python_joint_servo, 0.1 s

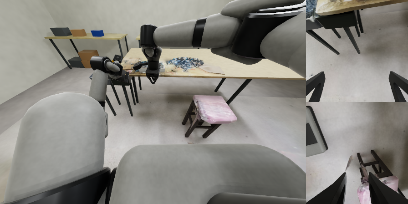R joints -94 6 -74 -76 31 71 -56, 527 49 133, 14 -3 -99, 97 -20 14, 30. L joints -17 23 10 -127 39 90 19, 595 278 116, 74 11 -66, -3 -98 -20, 89. Torso joints 560. Base. Camera 64 58 418, 70 -1 -71, -1 -100 0
right.servo_j([-1.649, 0.108, -1.294, -1.329, 0.537, 1.238, -0.983])
right.gripper.move(0.030)
left.servo_j([-0.301, 0.407, 0.167, -2.211, 0.688, 1.562, 0.338])
left.gripper.move(0.089)
torso.move(0.560)
base.move(0.000, 0.000, 0.000)

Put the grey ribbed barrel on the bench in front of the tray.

right.gripper.move(0.029)
base.move(0.010, 0.000, 0.000)
